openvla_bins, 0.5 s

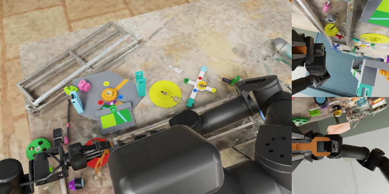R -108 192 727, -97 15 -20, 3 -71 -70, 29. L -137 175 743, 92 -24 29, 4 -71 -70, 14. Camera 877, 0 -52 -86

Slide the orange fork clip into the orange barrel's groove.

118 129 126 128 127 128 68 128 128 128 128 128 128 0
